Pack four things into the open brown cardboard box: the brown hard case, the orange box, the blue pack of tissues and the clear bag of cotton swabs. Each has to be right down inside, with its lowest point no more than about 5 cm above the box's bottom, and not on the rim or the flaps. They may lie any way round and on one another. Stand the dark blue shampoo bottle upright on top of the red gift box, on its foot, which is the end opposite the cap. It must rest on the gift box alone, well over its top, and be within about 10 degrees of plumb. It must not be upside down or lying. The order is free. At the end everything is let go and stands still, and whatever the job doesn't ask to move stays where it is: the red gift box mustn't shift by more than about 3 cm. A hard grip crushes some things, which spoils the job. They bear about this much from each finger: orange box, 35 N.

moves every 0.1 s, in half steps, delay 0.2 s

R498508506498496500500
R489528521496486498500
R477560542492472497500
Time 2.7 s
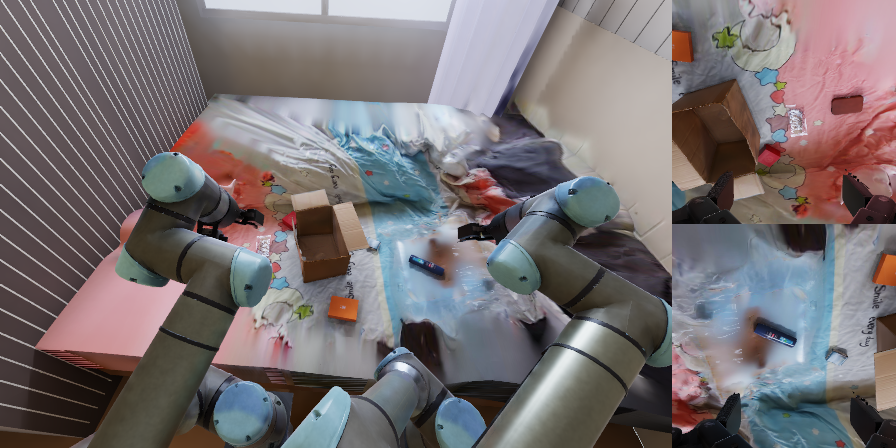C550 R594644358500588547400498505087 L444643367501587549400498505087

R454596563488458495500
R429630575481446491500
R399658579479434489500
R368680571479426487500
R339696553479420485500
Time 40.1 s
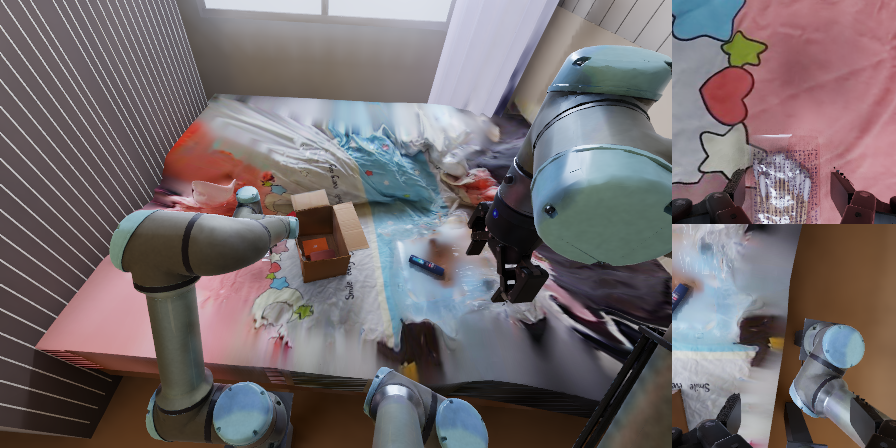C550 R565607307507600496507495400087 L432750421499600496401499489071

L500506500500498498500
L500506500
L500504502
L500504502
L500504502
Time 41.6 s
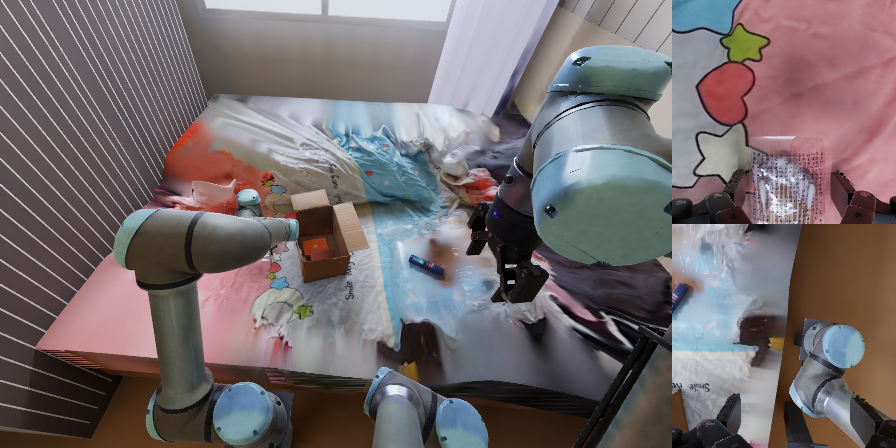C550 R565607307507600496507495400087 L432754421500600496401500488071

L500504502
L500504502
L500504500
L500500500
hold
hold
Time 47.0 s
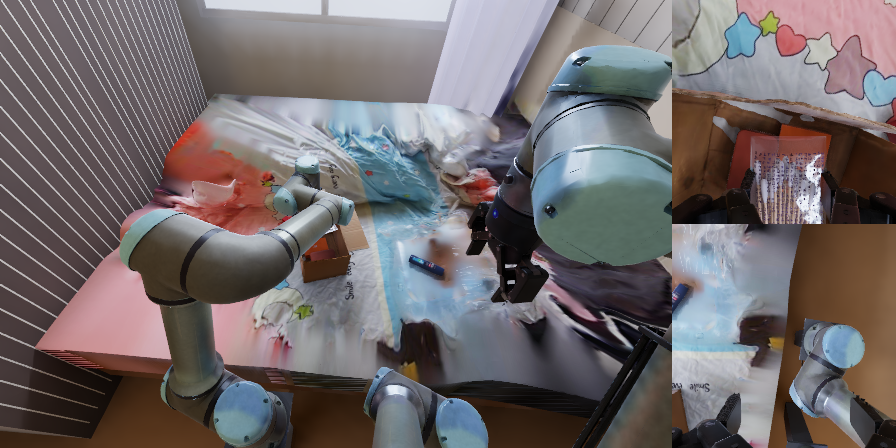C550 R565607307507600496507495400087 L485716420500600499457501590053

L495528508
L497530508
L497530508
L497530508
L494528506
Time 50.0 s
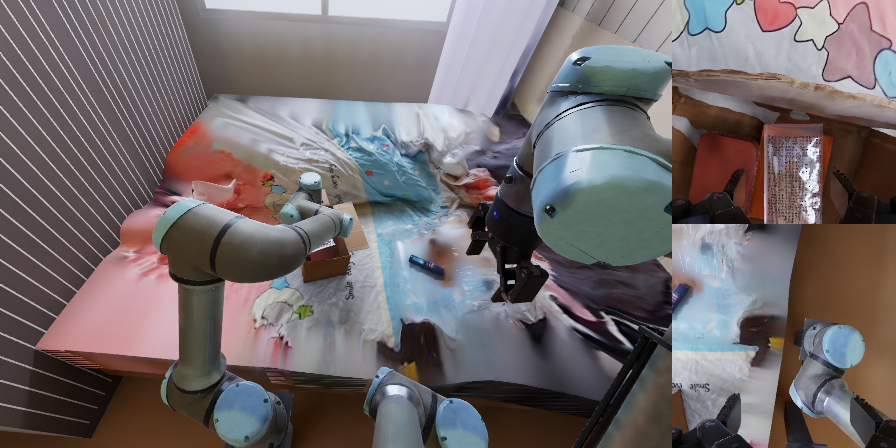C550 R565607307507600496507495400087 L487732425498600500461499592072

L577400483501524518500
L587408482501526518500
L593412482501524518500
L587426486501520514500
L577436489501516512500
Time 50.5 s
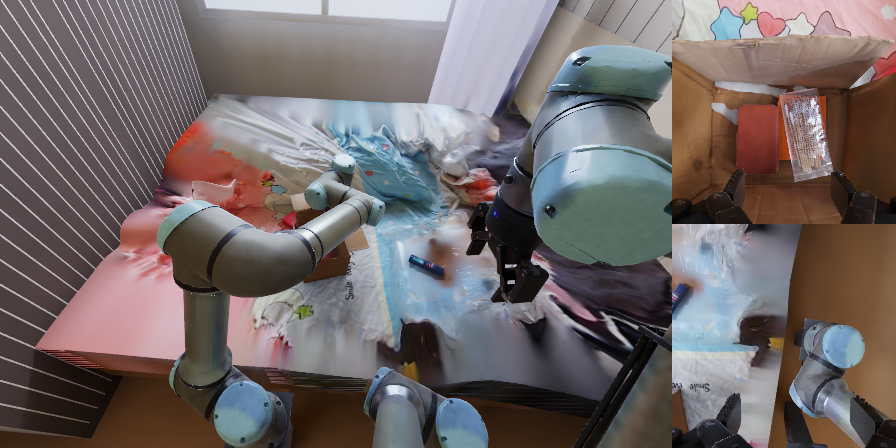C550 R565607307507600496507495400087 L505710421483599502480494598072

L555458490501510508500
L544468493500508506500
L522486497
L510494499
hold
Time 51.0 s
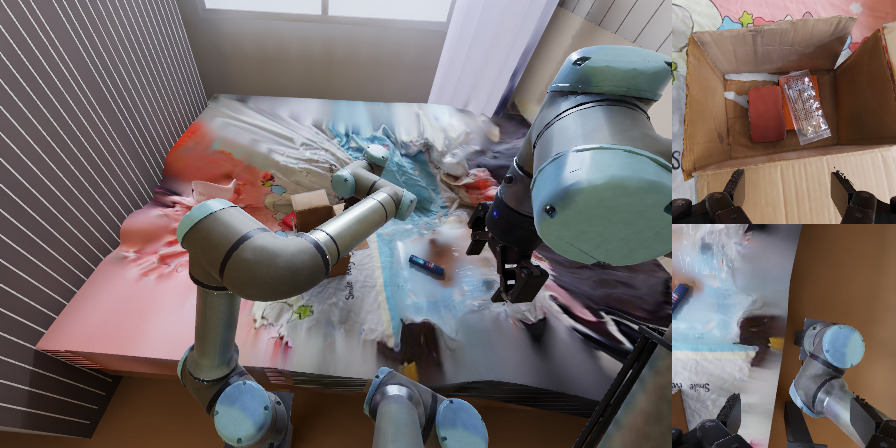C550 R565607307507600496507495400087 L518699419477597504489493599072

hold
L512504503500502502500
L549516511499510508500
L603534517499520516500
L656554518498530524500
L695574509498536528500
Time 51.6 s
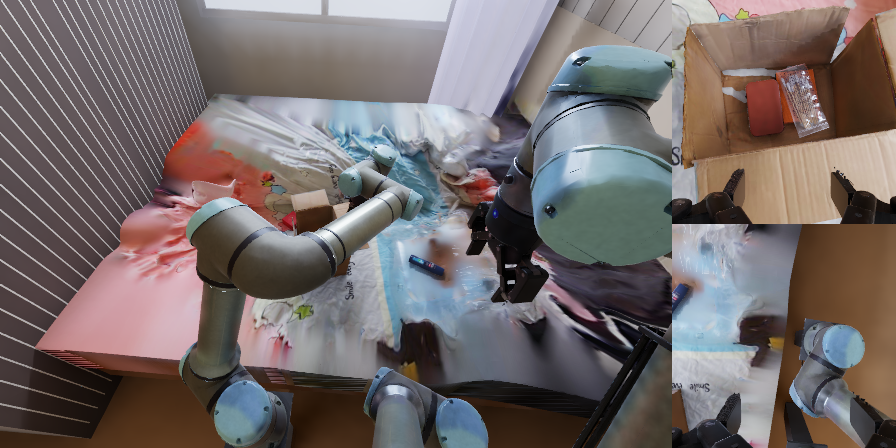C550 R565607307507600496507495400087 L526702421473596505495493600072

L720592495498542532500
L729606473500546534500
L721612453502546534500
L700612437504544532500
L670602431504538528500
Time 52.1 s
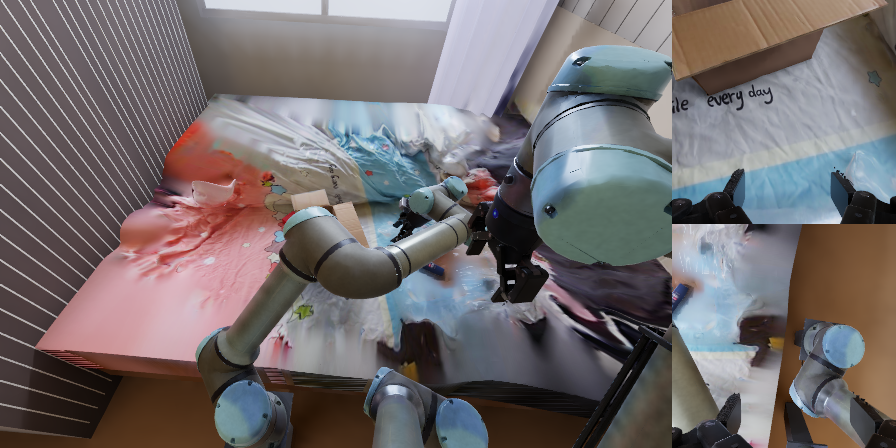C550 R565607307507600496507495400087 L575722418454587517529496596072

L628584435503530522500
L577554457503520514500
L533526480500510506500
L508506495
hold
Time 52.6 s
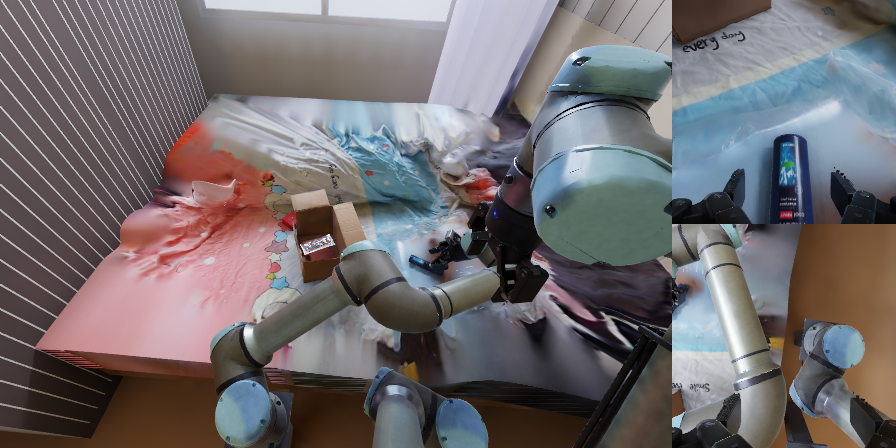C550 R565607307507600496507495400087 L601739406446579531549500587072

hold
hold
L504508502
L508516503
L508516503
L506516502
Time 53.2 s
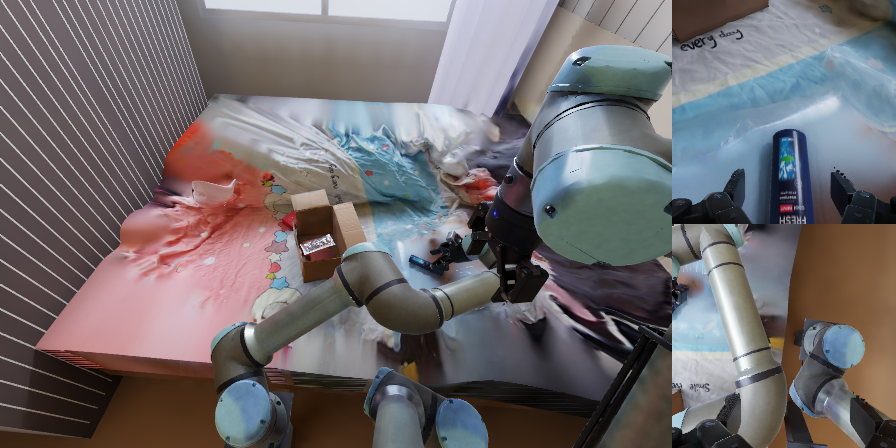C550 R565607307507600496507495400087 L602740407446579530549500587072

L504516502
L504518502
L502512500
L502510500
L500510500
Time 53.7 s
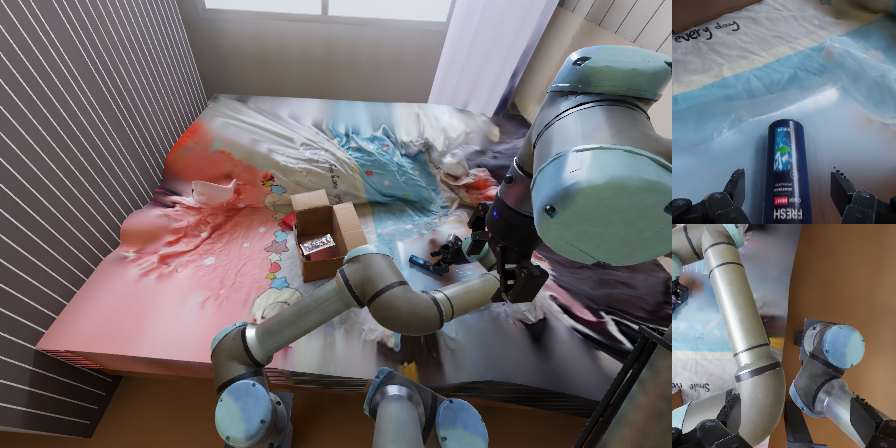C550 R565607307507600496507495400087 L603743407446579530549500587072

L502512500
L500512500
L500512500
L500510500
L500510500
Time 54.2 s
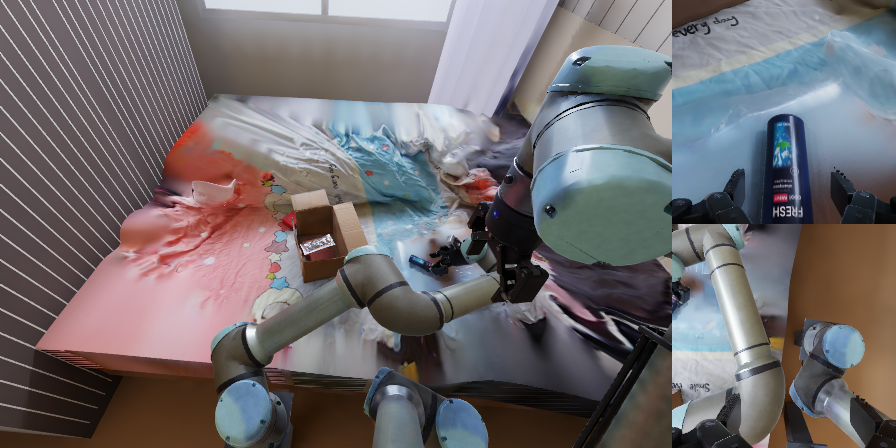C550 R565607307507600496507495400087 L603746407446579530549500587072

L500510500
L500508500
L500508500
L500506500
L500508500
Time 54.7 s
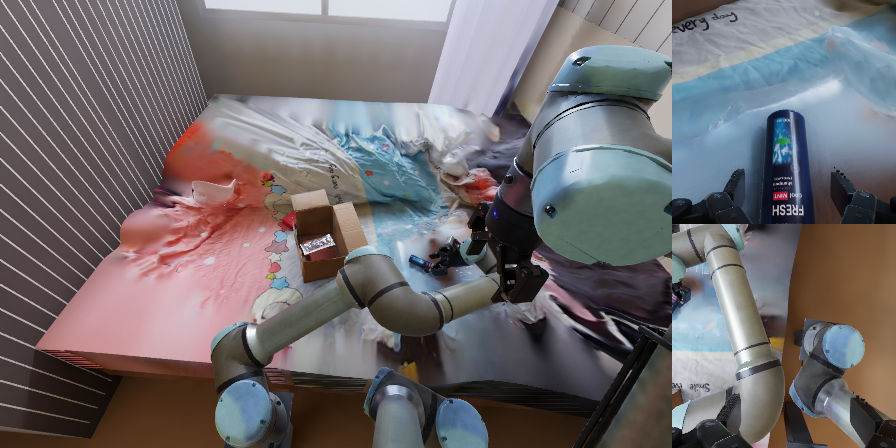C550 R565607307507600496507495400087 L603747407446579530549500587072

L500506500
L500508500
L500506500
L500506500
L500504500
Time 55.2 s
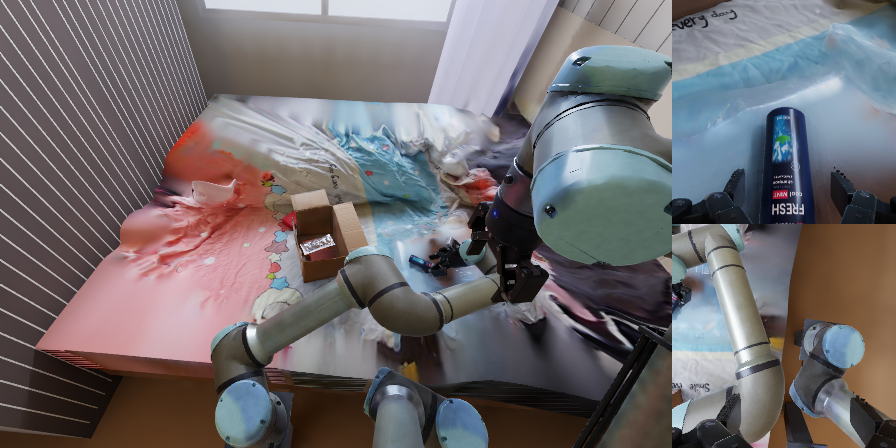C550 R565607307507600496507495400087 L603749407446579530549500587072

L500506500
L500506500
L500506500
L500504500500500500460
L500502500500500500460
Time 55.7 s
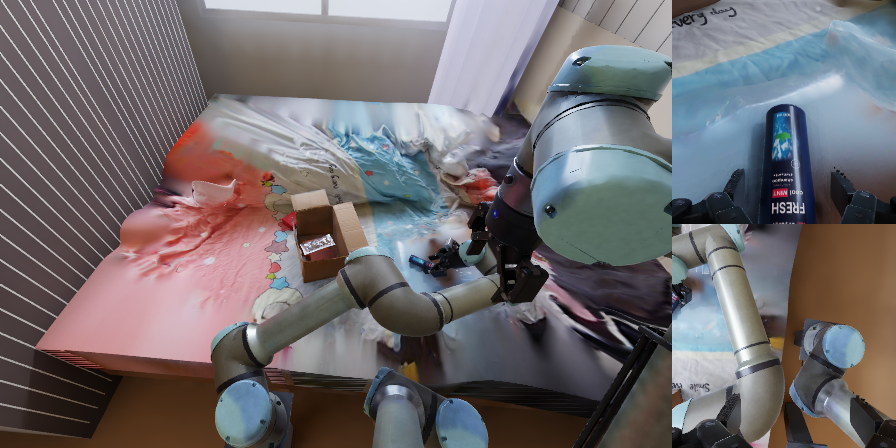C550 R565607307507600496507495400087 L603750407446579530549500587072

L500502500500500500460
L500500500500500500460
L500500500500500500460
L500500500500500500460
L496486500500500500460
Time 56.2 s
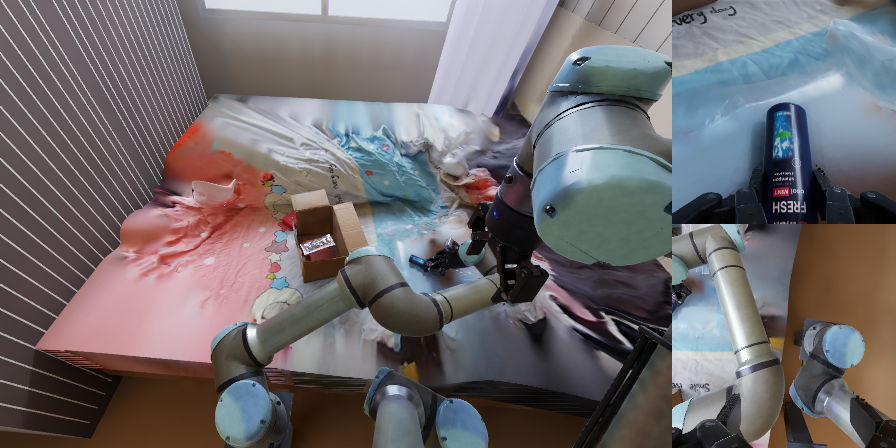C550 R565607307507600496507495400087 L603750407446579530549500587043

L492472501
L480446507
L471428514
L449408523
L436398526
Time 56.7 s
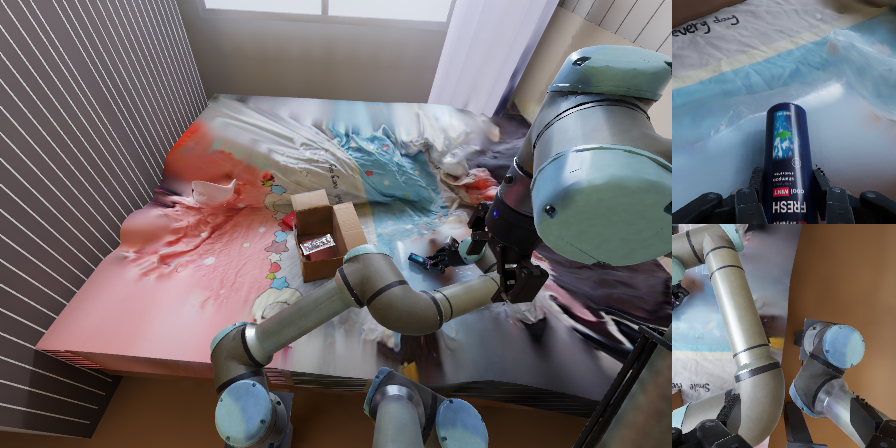C550 R565607307507600496507495400087 L600743408446579530549500587042

L422394533
L420398533
L414404538
L412406538
L406414538
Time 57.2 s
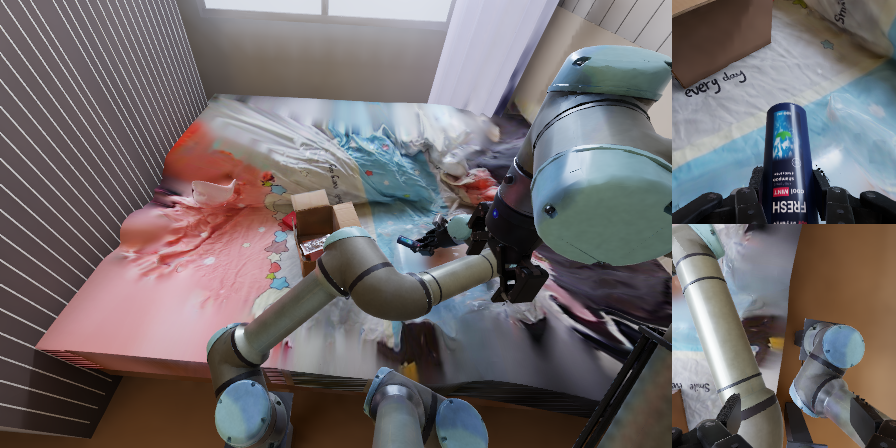C550 R565607307507600496507495400087 L583722415446579530549501587042

L402416537
L398422535
L396422533
L396424529500500494490
L395424525499498488490
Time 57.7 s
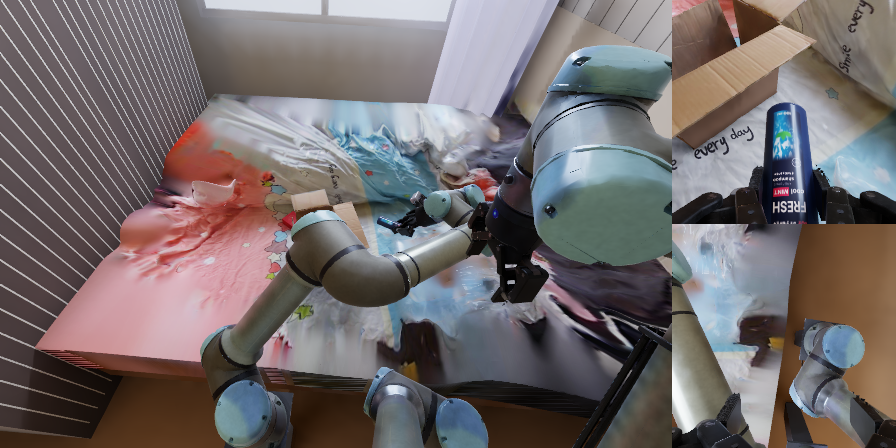C550 R565607307507600496507495400087 L560704423446579530549501587042

L393426521497494478490
L395426519494492472490
L393426517492490466490
L395426515492490464490
L393426513491490462490
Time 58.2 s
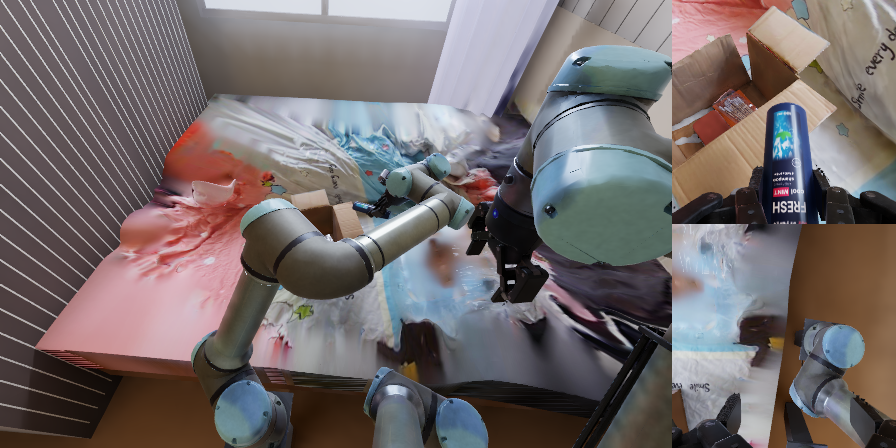C550 R565607307507600496507495400087 L536688428458588525545496589042

L394426511493490460490
L394428509491490460490
L396428509491488458490
L396428509491488458490
L396424507491488458490
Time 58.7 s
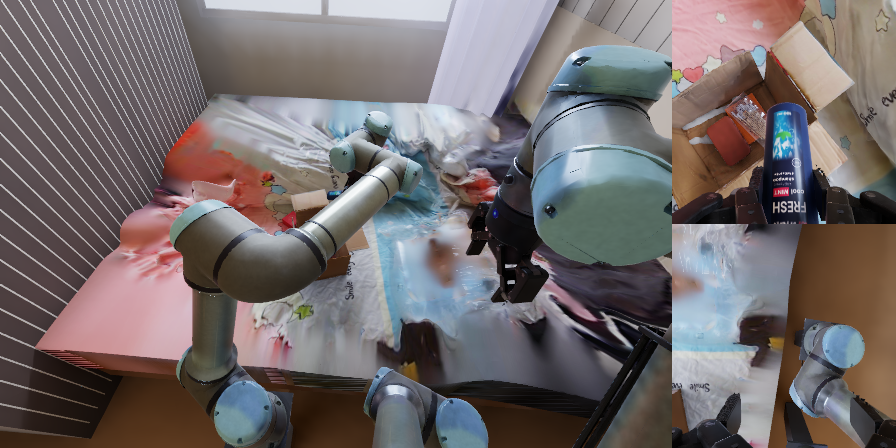C550 R565607307507600496507495400087 L511673431486598515535491593042

L394424505491490458490
L394424505491490458490
L394424505491488460490
L394424503491488462490
L394426503492490464490
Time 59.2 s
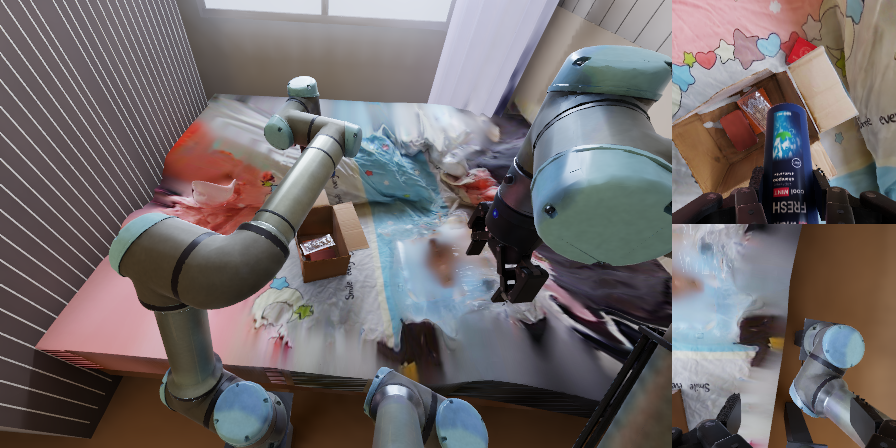C550 R565607307507600496507495400087 L487657432517598508523489597042

L394430503492492466490
L404436502494492472490
L416444502495494478490
L440458500497496486490
L454466501497498490490
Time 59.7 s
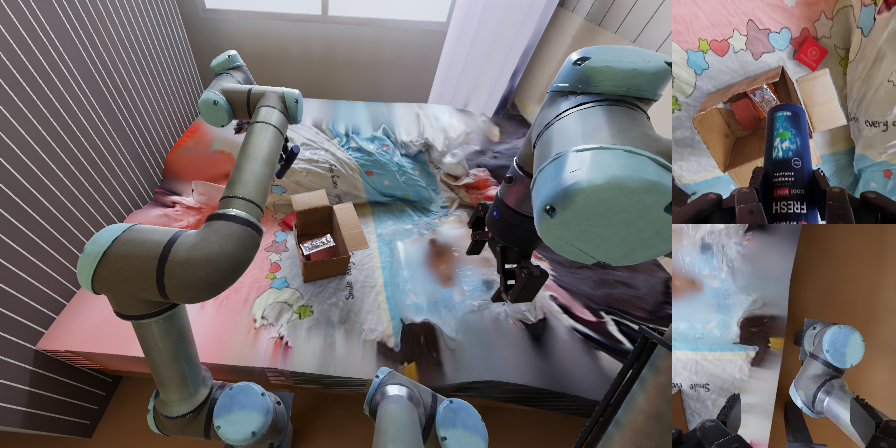C550 R565607307507600496507495400087 L464641433540591504513490599042

L478482499
L490492501
hold
hold
hold
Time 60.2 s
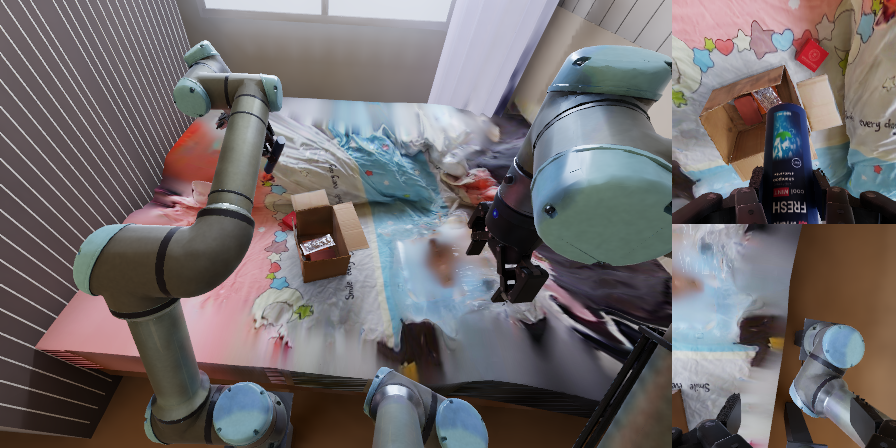C550 R565607307507600496507495400087 L459638433544590503511491599042

hold
L499520516500498496490
L498576556497496486490
L493658607490494475490
L483734637488492465490
L471782638487490459490
L475690582492492470490
L470690564492492470490
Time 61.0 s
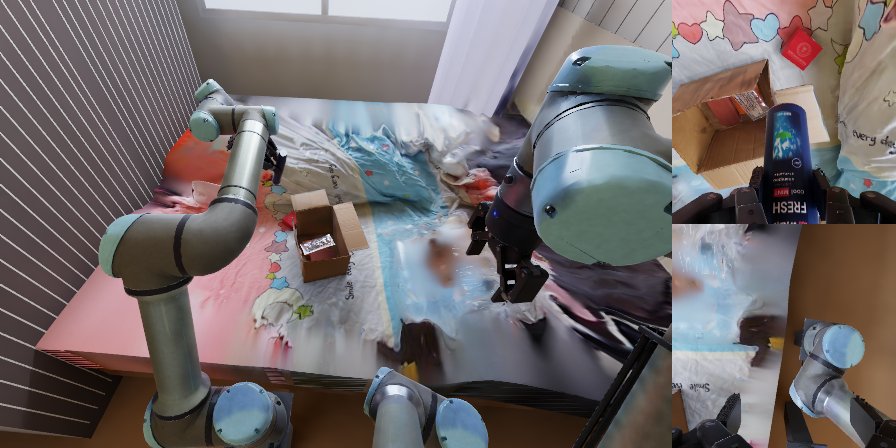C550 R565607307507600496507495400087 L456675456561579501505495600042

L467698550494490470490
L457740551494488466490
L471654522496490476490
L484570507497496488490
L494518500
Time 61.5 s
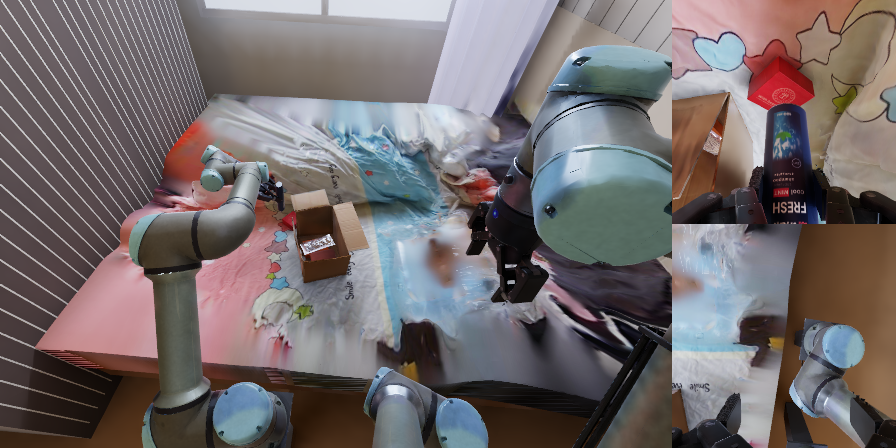C550 R565607307507600496507495400087 L449719467578563503497499600042

hold
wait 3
L504504500
L510504497
L516506497
L520504497
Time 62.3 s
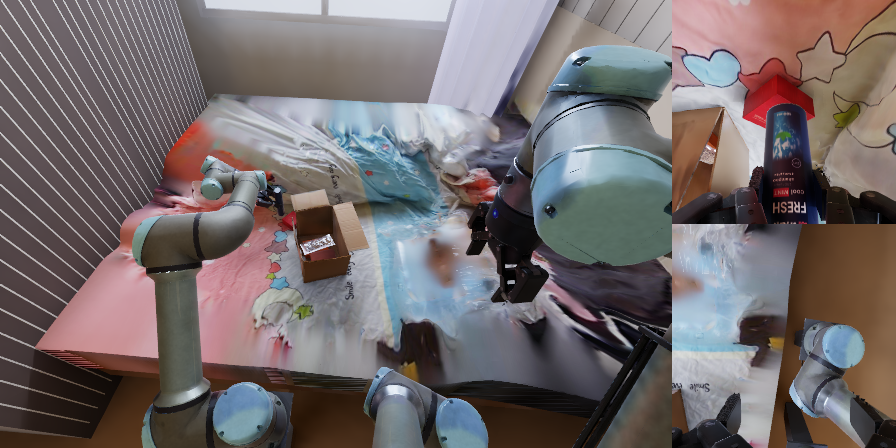C550 R565607307507600496507495400087 L449722467579561503496500600042

L520502497
L520502497
L520504497
L520504499
L520506497
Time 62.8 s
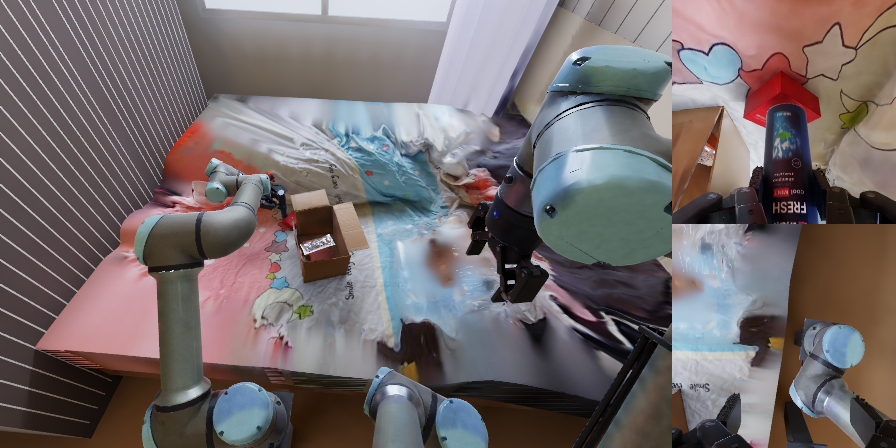C550 R565607307507600496507495400087 L453724466579562503496500600042

L518506497
L514506497
L510504499
L506502500
L504504500
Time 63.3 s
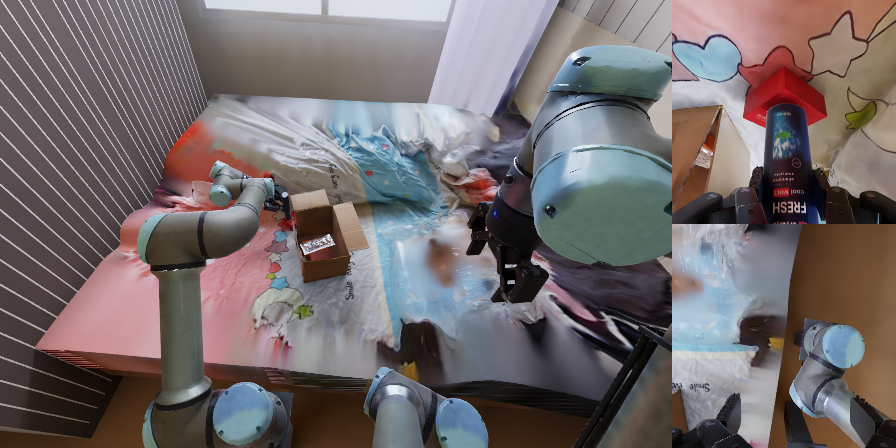C550 R565607307507600496507495400087 L456726466579562503496500600042

hold
hold
L502500500500500502540
L502500500500500502540
L502500500500500500540
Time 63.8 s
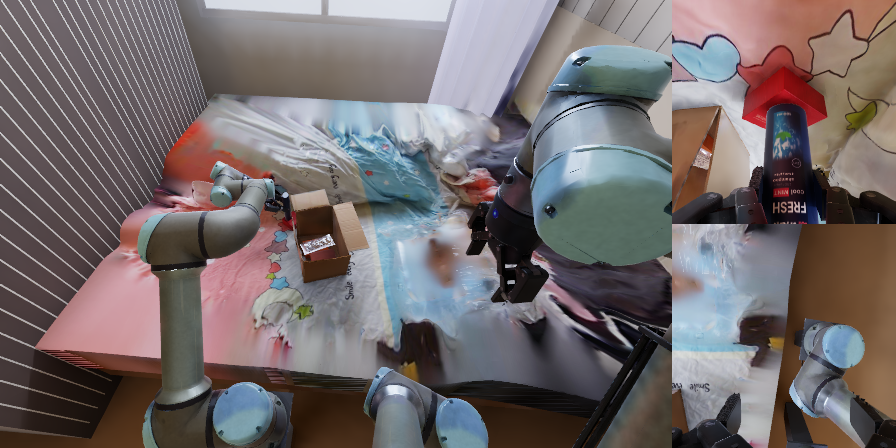C550 R565607307507600496507495400087 L456726466579562503496500600042

L502496500502500500538
L496488500502500500526
L488482501500500502514
L480464501
L472452500
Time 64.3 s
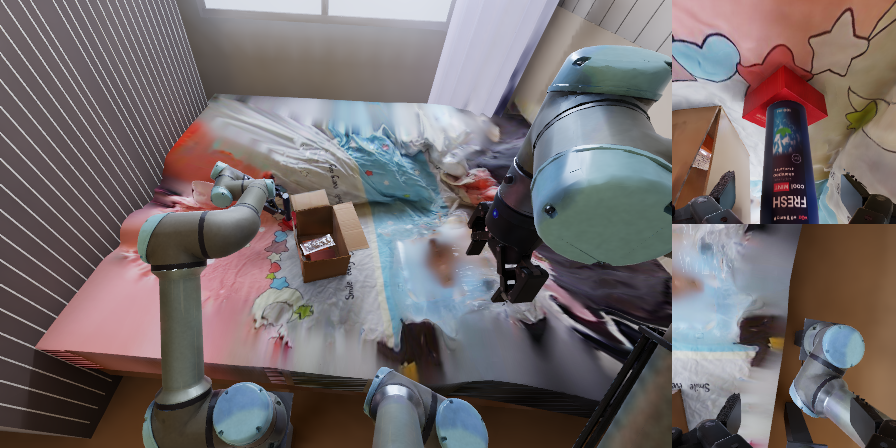C550 R565607307507600496507495400087 L456725466578562503497500600087

L460430499
L452416499
L446406500
L446408498
L452418497
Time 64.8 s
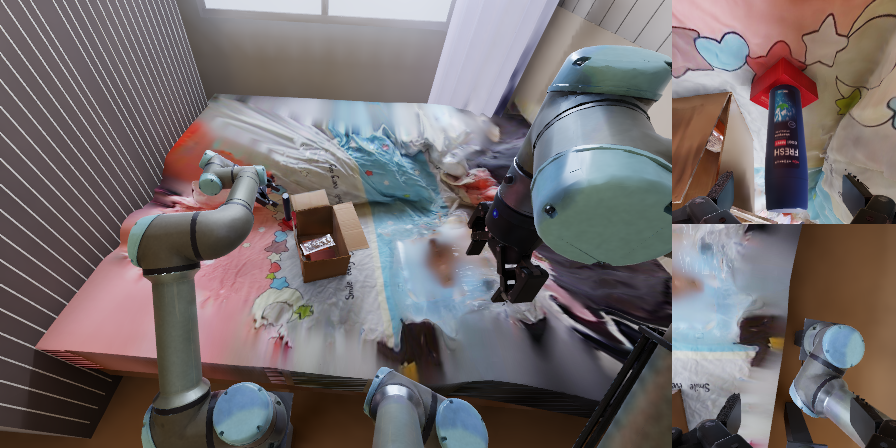C550 R565607307507600496507495400087 L447710466578562503497500600087

L460428499
L470448500
L476460500
L488482499
L494494500
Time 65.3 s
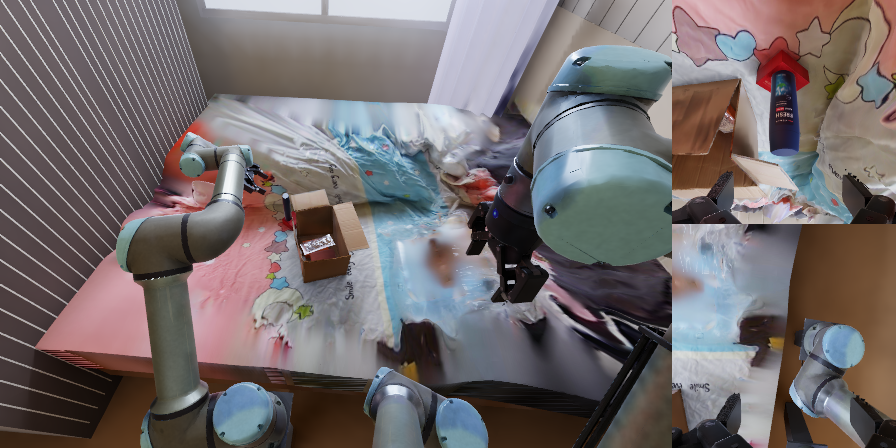C550 R565607307507600496507495400087 L439695465578562503497500600087

hold
hold
hold
hold
hold
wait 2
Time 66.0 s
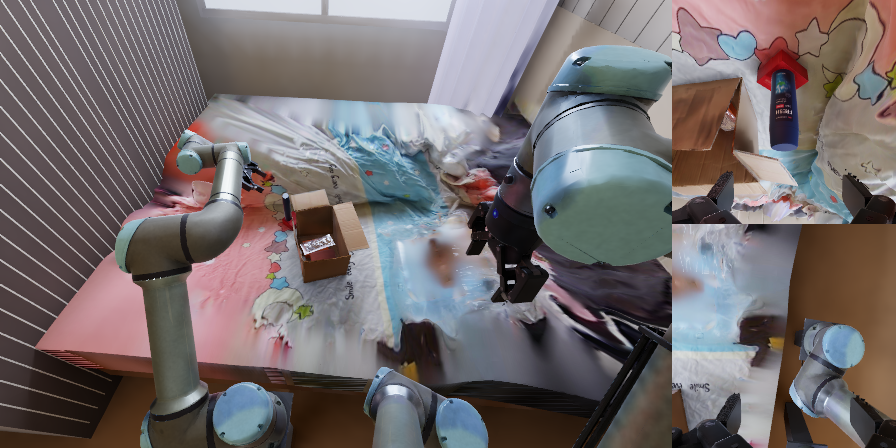C550 R565607307507600496507495400087 L438694465578562503497500600087

hold
hold
hold
hold
hold
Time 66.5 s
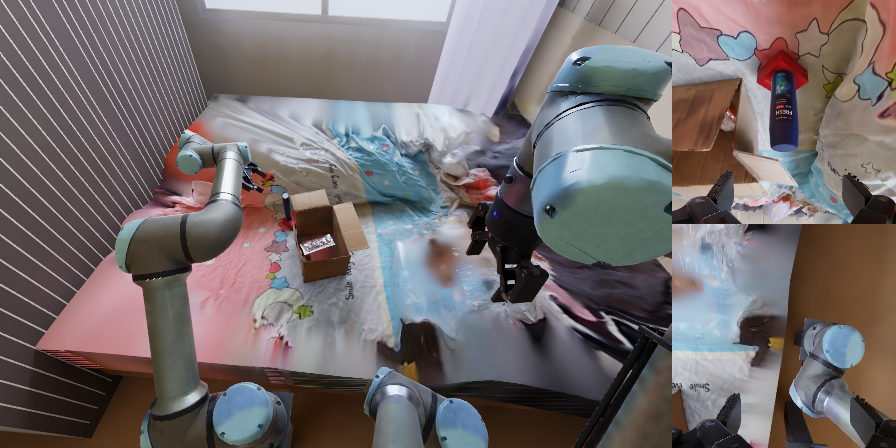C550 R565607307507600496507495400087 L438694465578562503497500600087

hold
hold
hold
hold
hold
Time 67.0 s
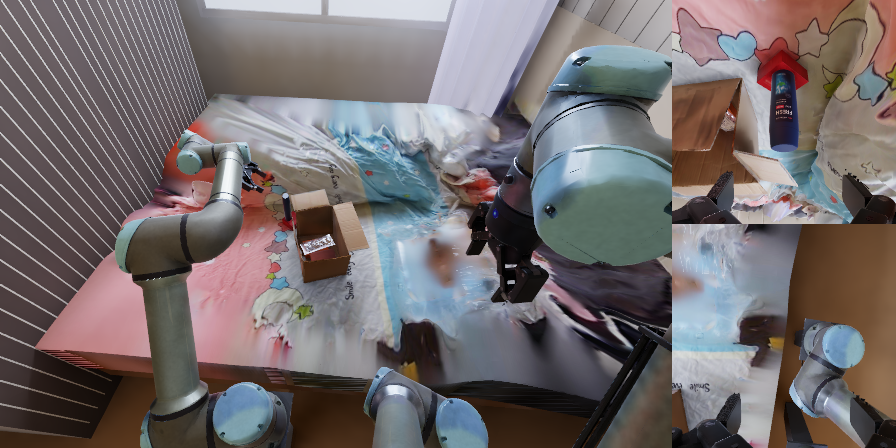C550 R565607307507600496507495400087 L438694465578562503497500600087

hold
hold
hold
hold
hold
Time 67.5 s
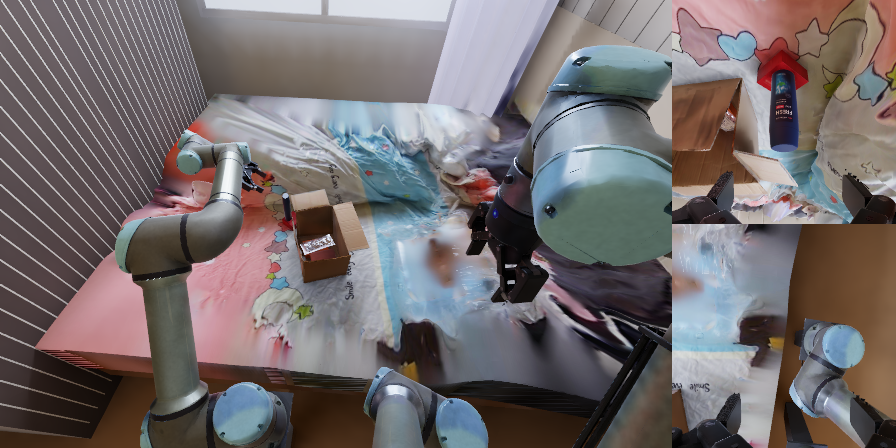C550 R565607307507600496507495400087 L438694465578562503497500600087

done
